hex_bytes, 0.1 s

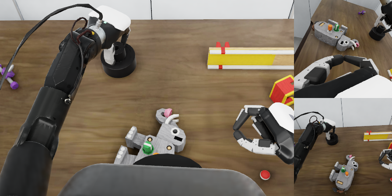R 141 746 369, -87 46 16, 4 -27 96, 0, tips -5 135 174, -4 152 172, -14 122 115, -33 124 111, -52 127 109. L -126 807 642, 1 100 0, 44 -1 90, 45, tips 10 109 183, 8 173 178, 17 123 114, 36 124 110, 55 127 108. Camera 864, -5 85 52, 100 6 0

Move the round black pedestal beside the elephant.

800800800800800800FFF80080080080080080080080080080080080080080080080080080080B80E80065E800800800800800800800800800800800800800800800
